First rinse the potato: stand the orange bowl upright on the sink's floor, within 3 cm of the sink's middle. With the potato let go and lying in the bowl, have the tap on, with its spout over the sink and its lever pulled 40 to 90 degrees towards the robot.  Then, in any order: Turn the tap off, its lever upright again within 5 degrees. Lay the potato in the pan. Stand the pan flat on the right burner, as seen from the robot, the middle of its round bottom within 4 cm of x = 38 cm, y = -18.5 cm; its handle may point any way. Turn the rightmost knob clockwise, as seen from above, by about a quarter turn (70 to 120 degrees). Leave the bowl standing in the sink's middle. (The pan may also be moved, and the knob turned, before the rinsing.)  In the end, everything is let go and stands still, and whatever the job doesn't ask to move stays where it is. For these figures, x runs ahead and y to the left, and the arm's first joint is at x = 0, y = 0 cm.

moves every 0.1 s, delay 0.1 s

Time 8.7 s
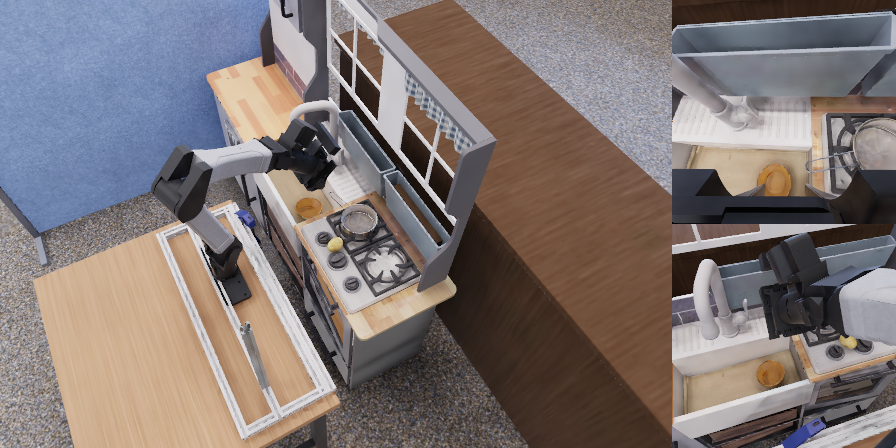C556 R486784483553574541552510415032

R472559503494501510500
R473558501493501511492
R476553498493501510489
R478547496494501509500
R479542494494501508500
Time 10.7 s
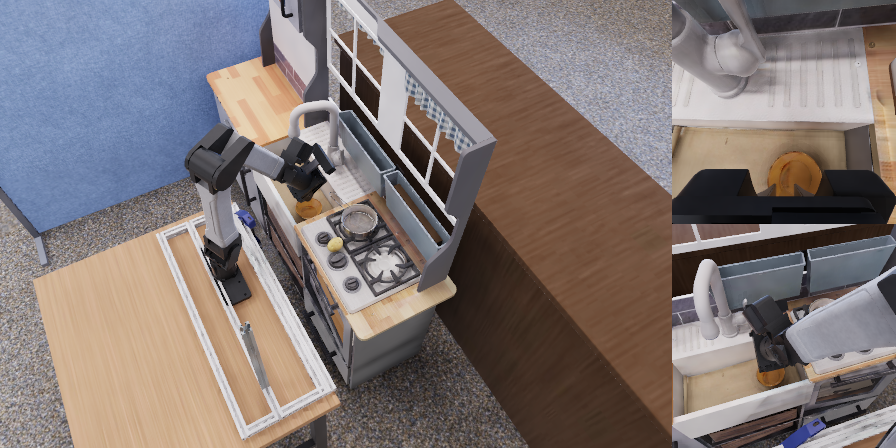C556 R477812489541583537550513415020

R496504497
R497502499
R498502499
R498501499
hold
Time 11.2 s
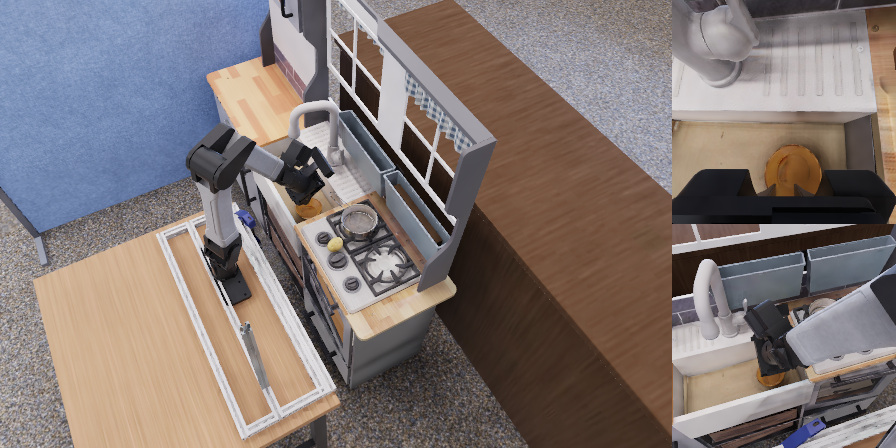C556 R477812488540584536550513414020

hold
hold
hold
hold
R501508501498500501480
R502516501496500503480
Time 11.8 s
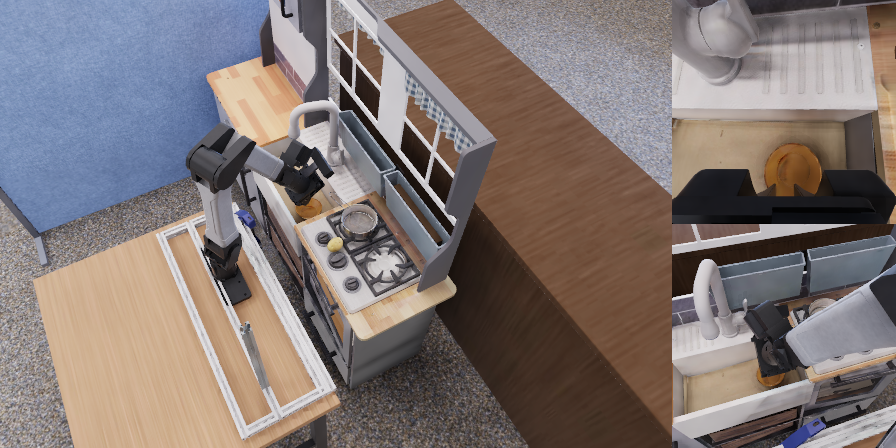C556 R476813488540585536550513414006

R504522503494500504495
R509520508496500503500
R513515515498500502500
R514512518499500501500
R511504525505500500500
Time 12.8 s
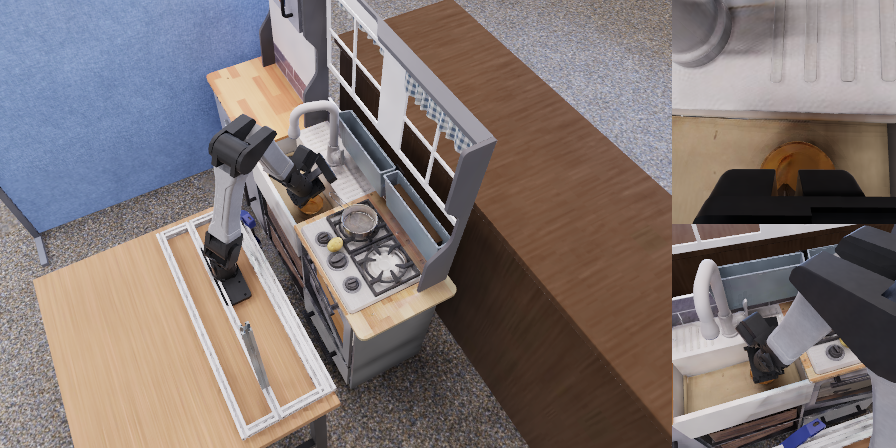C556 R474825496531587539551520416000

R493499522511498503500
R491500517509498504500
R492500516508498503500
R493500517508498503500
R494500514507499502500
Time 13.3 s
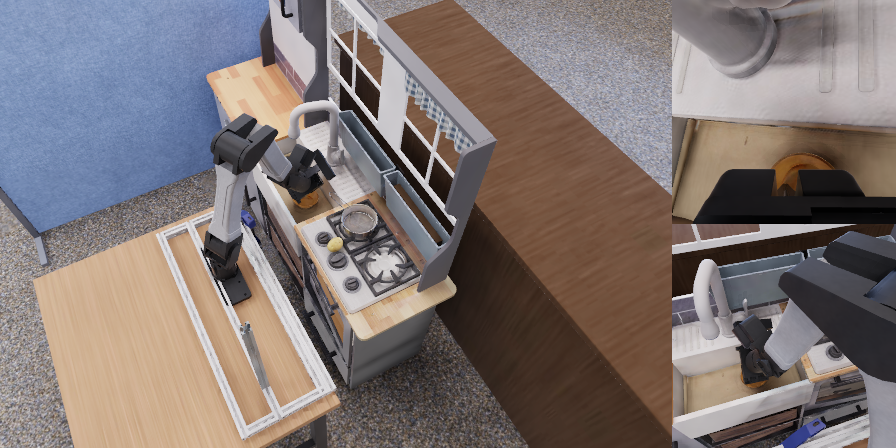C556 R472825504527582551553532421000

R495500511506499502500
R496500510505499502500
R496500511505499502500
R496499512506499501500
R496499512506499501500
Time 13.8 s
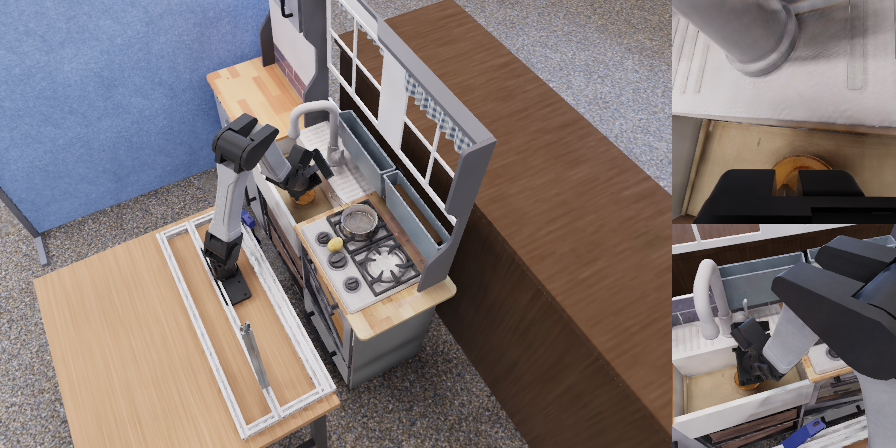C556 R470825508525579556553538424000

R497499509504499501500
R499500505
R500500504
R501499504
R501499504
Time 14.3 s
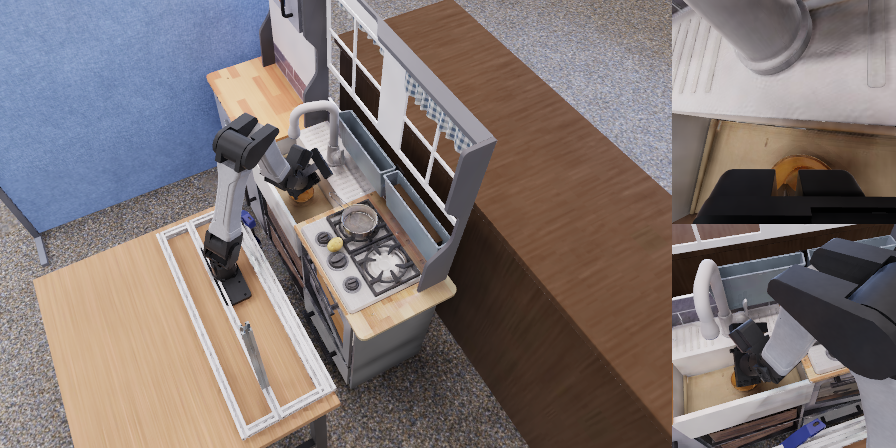C556 R469825509524578558553540425000

R502499504
R502499504
R501499503
R502499503
R502498502
R502499502
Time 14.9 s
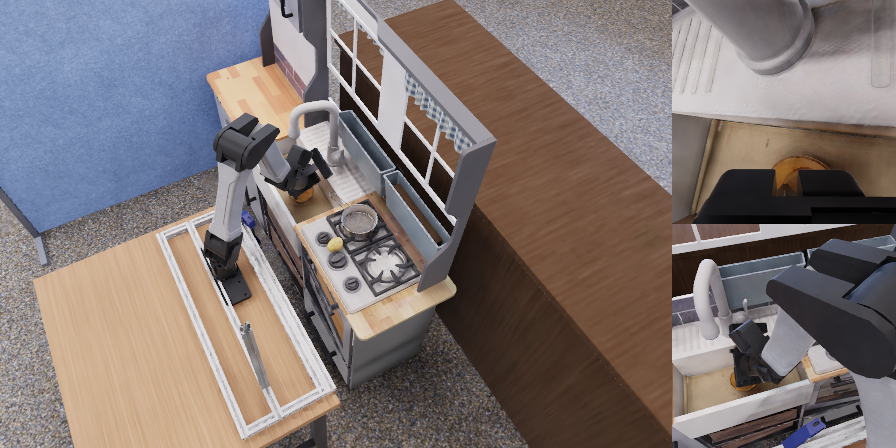C556 R469825509523577559553541426000

R502498502
R502498502
R502498502
R502498502
R501499502
R502498502
R501496501
R501493500502500499500
R500488498503501498500
R499484496504501498500
R498476491502500497500
R498470486501498497500
R503466473498496496500
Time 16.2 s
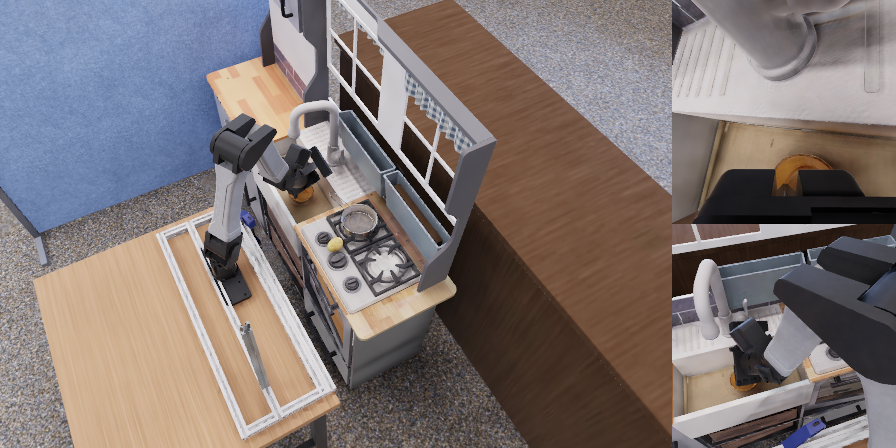C556 R469820509524576561554542427000

R509466460495493495500
R514470454494493494500
R515474455495492493500
R512478457495491494500
R506487468496493495500
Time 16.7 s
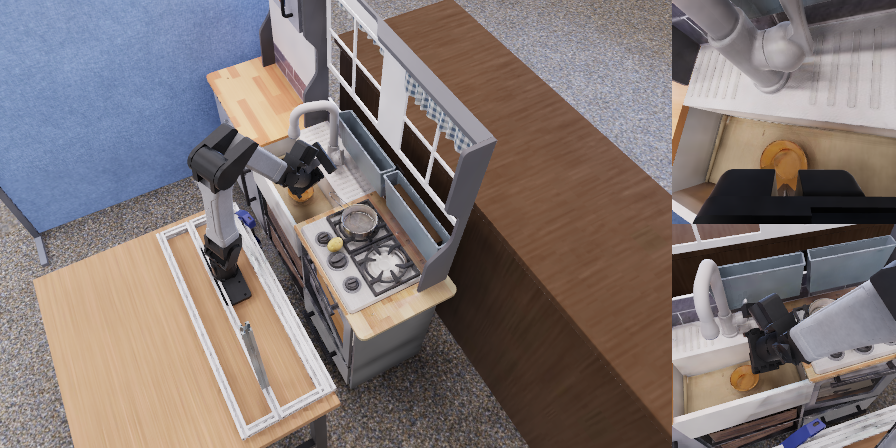C556 R474807494524579557559535427000

R506488469497493495514
R506487464496493496509
R510483457495493496507
R507487470497493496500
R509485473498492495513
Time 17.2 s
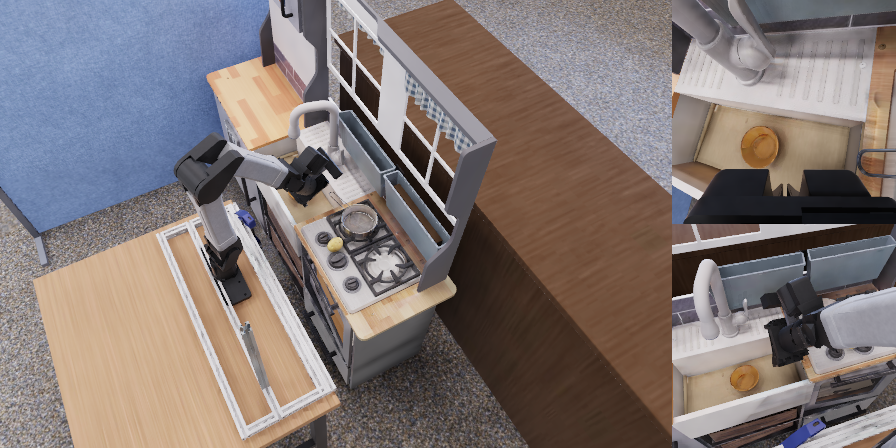C556 R477802482523581554563529428009

R512481470497492495509
R518475464497493493505
R519476479500493491500
R520476479500492491509
R518477473498492493509
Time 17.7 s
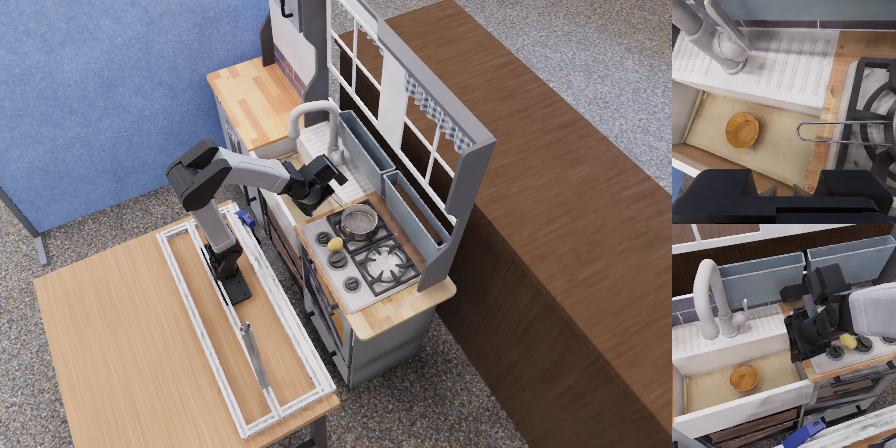C556 R481798470520584551567526431023

R521475466497493492500
R524473465498492490509
R524473465497491490511
R523474463497490490505
R518480476498491491500
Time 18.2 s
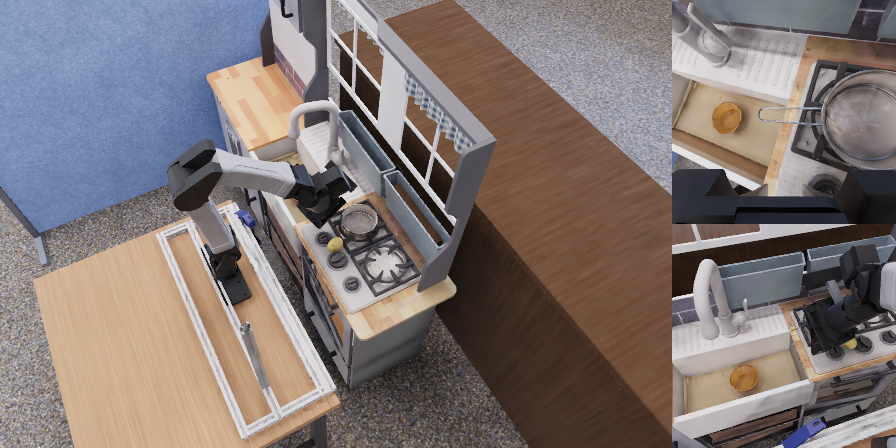C556 R487791455519586547571521433038

R518482475497491491510
R517483471496491493510
R519484466496492493500
R517488473496493494500
R513492478496492495500
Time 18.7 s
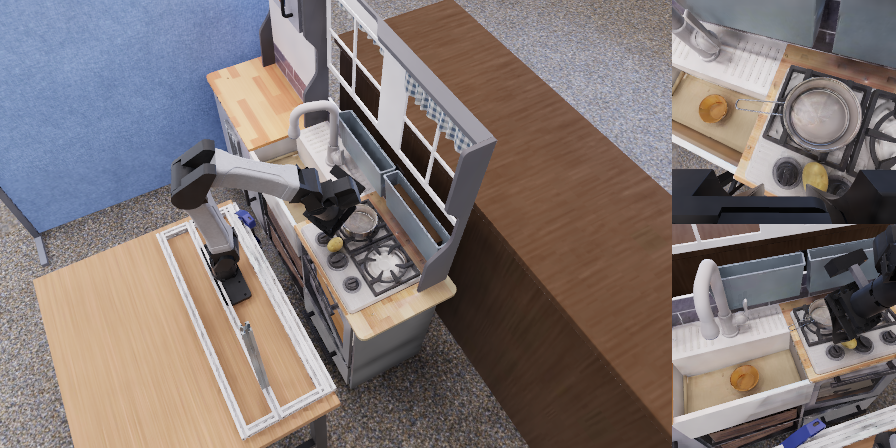C556 R494785445522586545576513437047

R511494481496493496500
R511495481496494496500
R509495483496495496500
R507495485496495497500
R505499489497496497500
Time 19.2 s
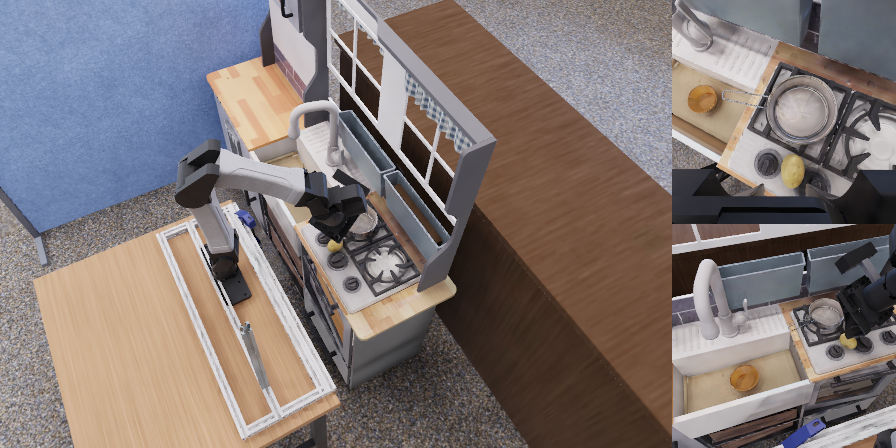C556 R497784440522587544581509442047

R505503492497497497500
R504506494497497498500
R503509494496498498500
R501509494496498499500
R498508493496499500500
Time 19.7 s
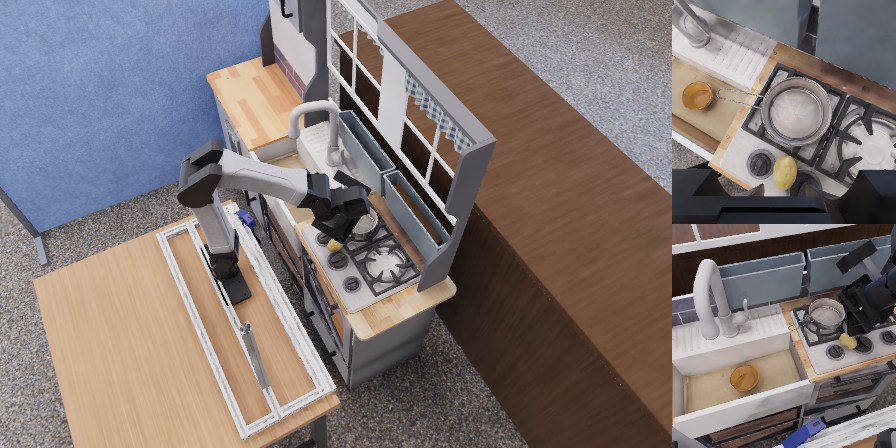C556 R500784439524587544583505444047

R495508492496499501500
R495508493496500501500
R495508493497500501500
R495508493497500501500
R494507494497500502500
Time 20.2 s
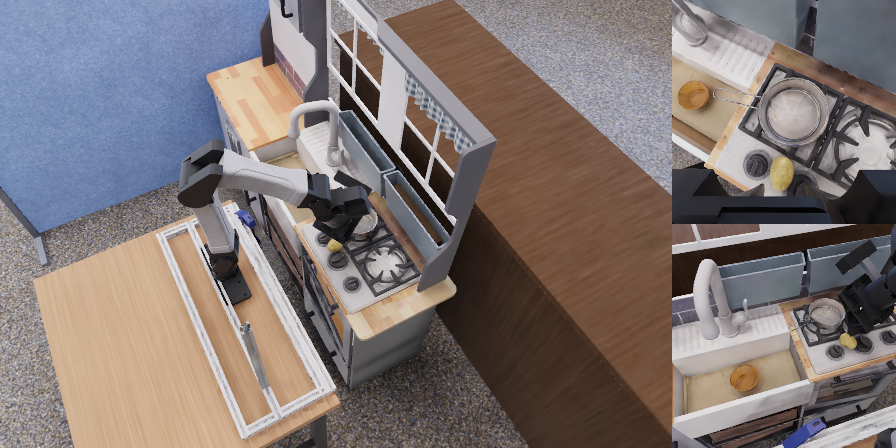C556 R500785438524587543583505444047

R496504496
R498502497
R498501499
R498501500
hold
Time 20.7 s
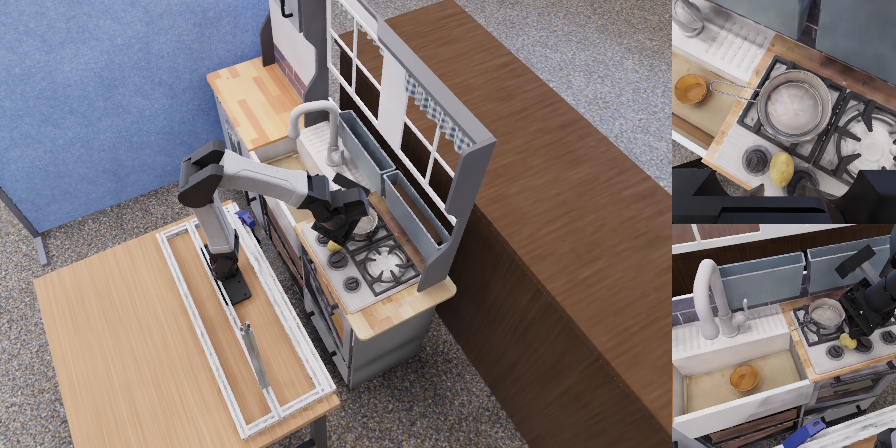C556 R499786437523588541583504445047

hold
R499504501499498500500
R499507502498496500500
R499514503495492499500
R501518505493489498500
R500520506493488500500
R501520505494489501500
R503519505496492502500
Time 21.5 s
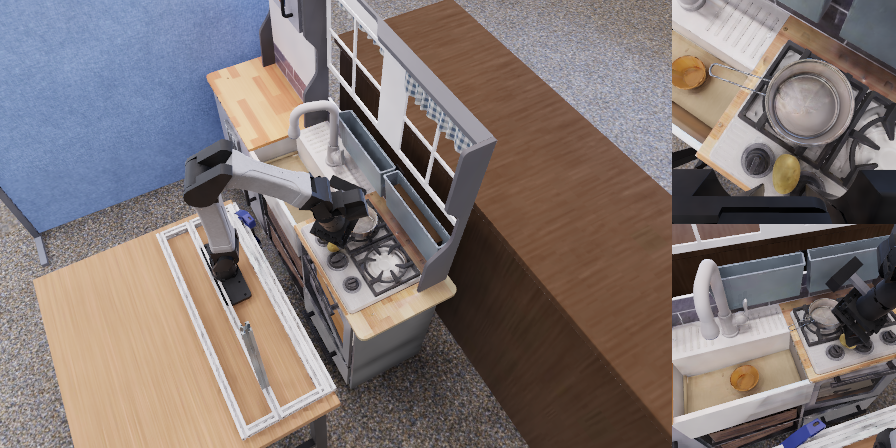C556 R498793438517591537589502454047

R504517506497495504500
R504511505498497503500
R505504504
R504504505
R503504506
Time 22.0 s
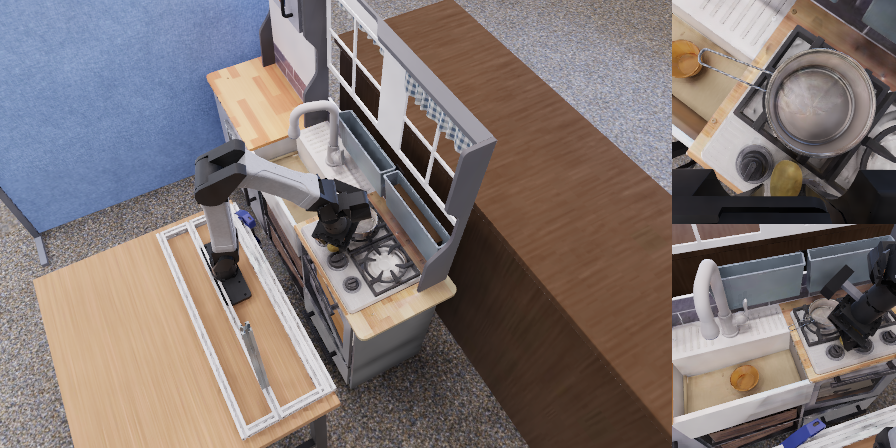C556 R498797438513593534590503457047

R503504506501498501495
R502504506501498501495
R502504506501499501491
R502504507501499501491
R501504507502499501491
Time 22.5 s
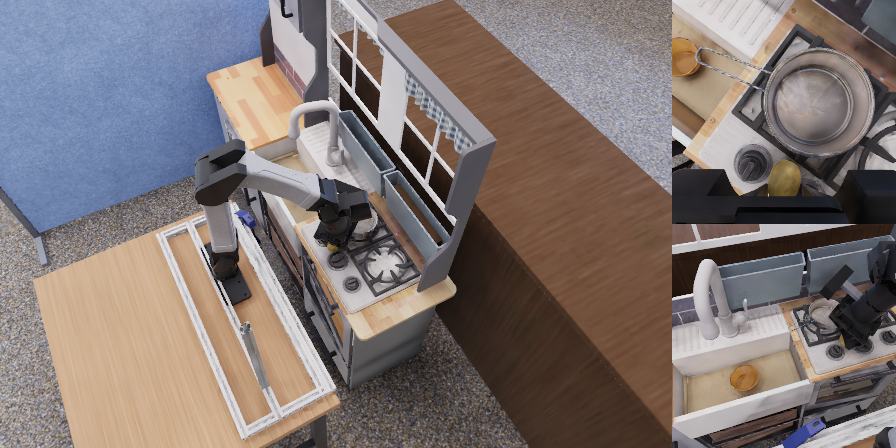C556 R499797438514593533590502457033

R500503507502499502491
R500503507502499502495
R500503507502499502491
R500503507502499502491
R500503507502499502495
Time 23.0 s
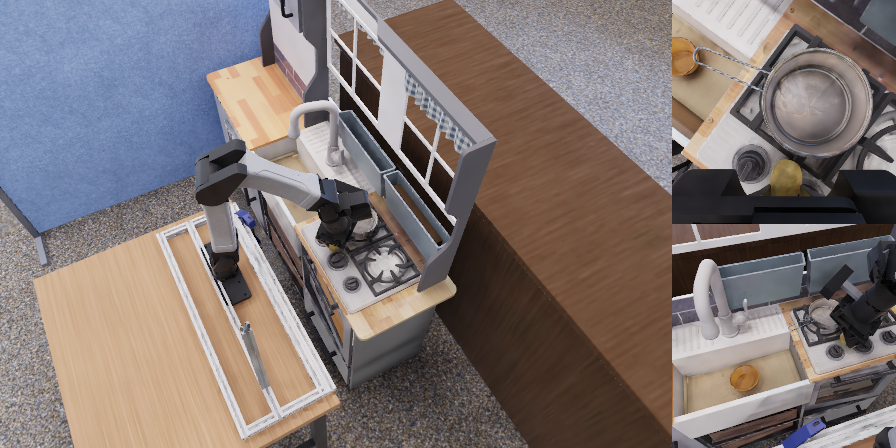C556 R499797438514593533590501457029

R500503507502499502491
R500503507502499502495
R500503507502499502495
R500502507502499501495
R500500507502499500505
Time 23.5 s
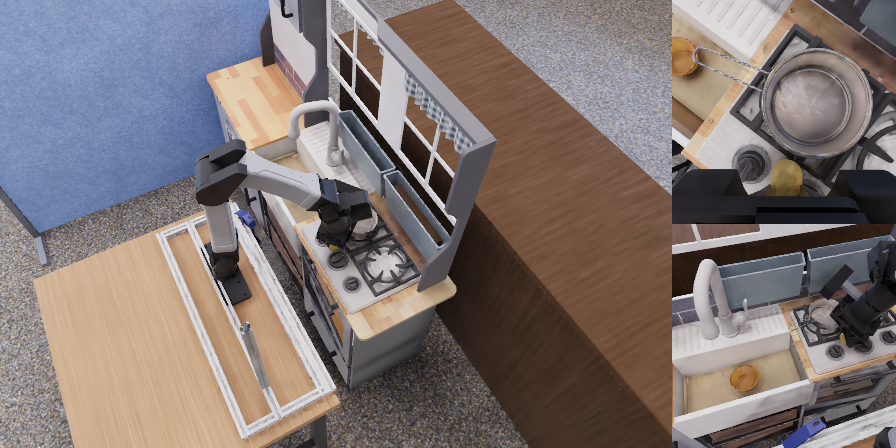C556 R499797438514593533590501457029

R500497507503499499500
R500493507503499498500
R500488507503499495500
R500482507503499493500
R501473507504499489500
R504465506505499486500
R504471506504499489500
R503481505503499493500
R501490505503499496500
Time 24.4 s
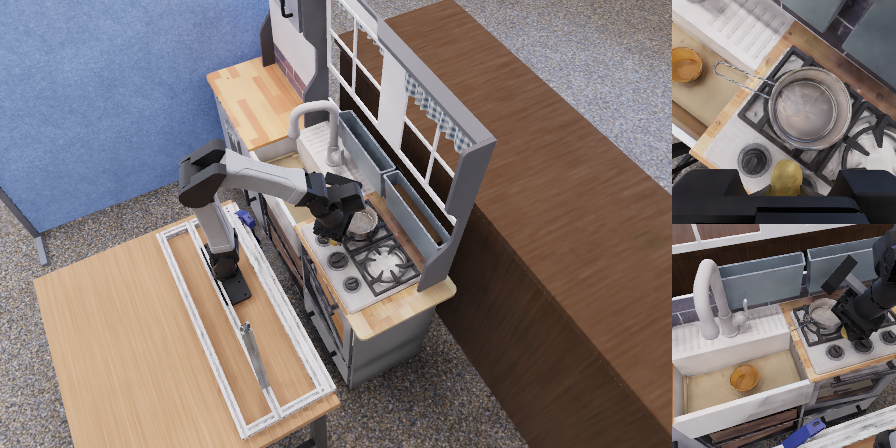C556 R499790439523591535590493458029

R500491505503499497500
R500491505502499497500
R501491504502499497500
R501492504502500497500
R500495503
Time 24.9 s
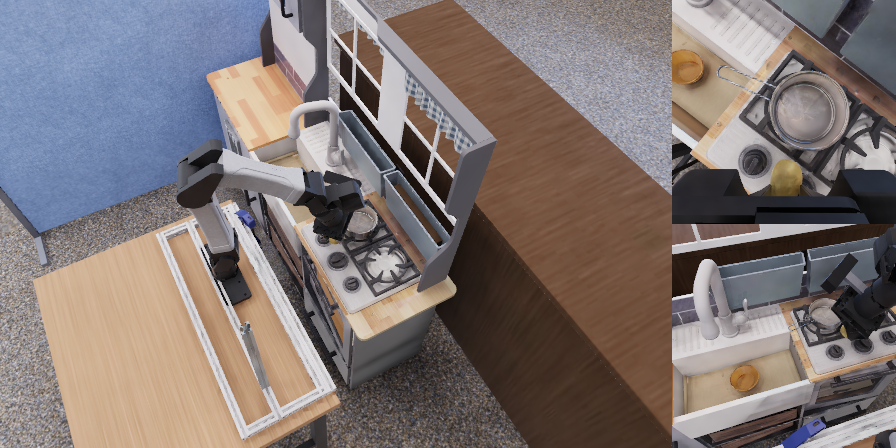C556 R499788439525590536591492458029

R500497502
hold
hold
hold
R498496503502502502500
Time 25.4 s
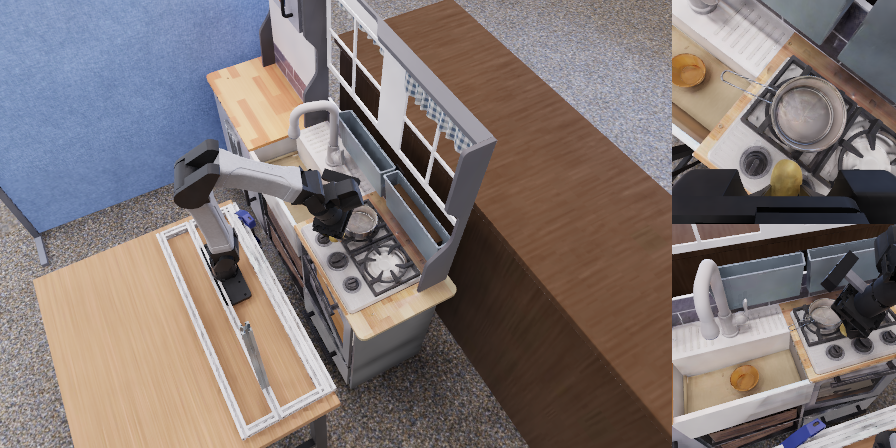C556 R499788440526589537591491458029

R496492507503503503500
R489494519505504505500
R486495531507504505500
R486496532507505504500
R483502532506506505500
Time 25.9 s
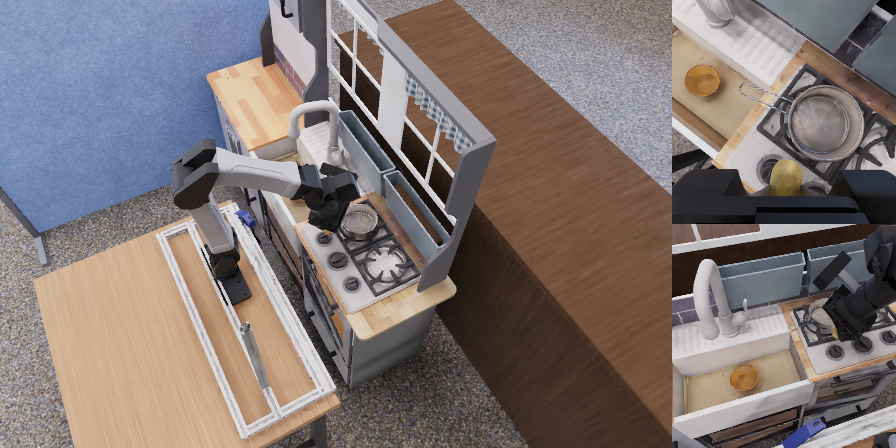C556 R494787448521588542590499457029

R481507532505507506500
R478509535505507507500
R484506524504507505500
R485507523504508505500
R486508527504508504500
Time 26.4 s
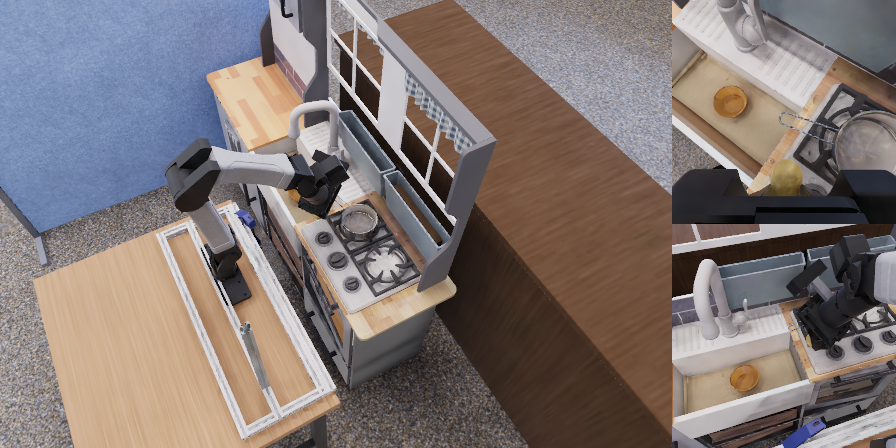C556 R487790461518587547588507453029

R482511533504507506500
R487509520501507505500
R489512519501508506500
R489516523501508505500
R485521530501508507500
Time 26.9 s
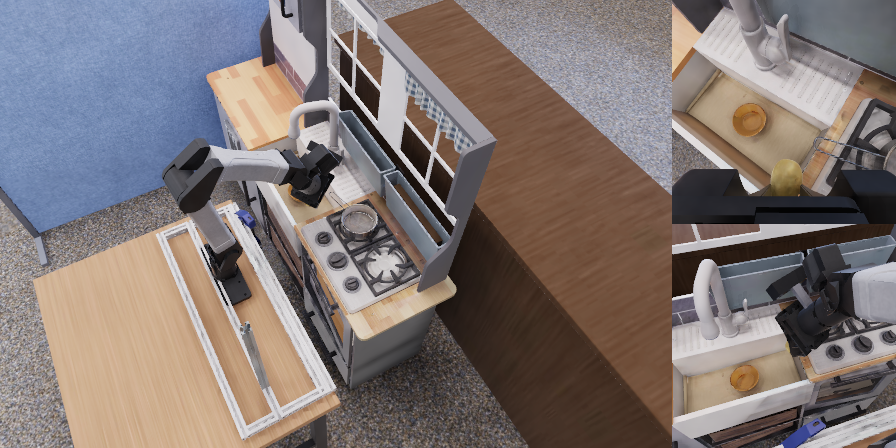C556 R481792475517583553586514452029

R486520520499508507500
R488522519498508507500
R490522524499508506500
R488526530500508507500
R490523519499508506500
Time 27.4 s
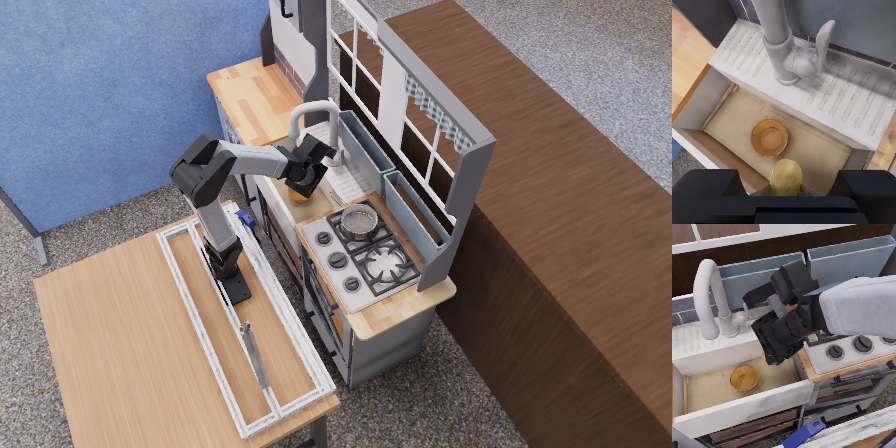C556 R475798488513581557584522450029

R490523517498508506500
R493523518498508505500
R493524520498507504500
R495521516498507504500
R498517512498506502500
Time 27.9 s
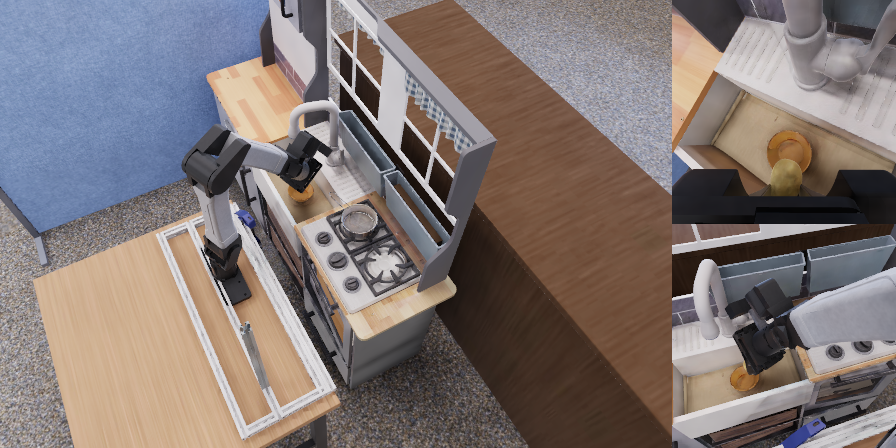C556 R469804498511580559580528447029

R501517508497505501500
R503517506497505500500
R504516504497504500500
R504515504497504500500
R504515503497503500500
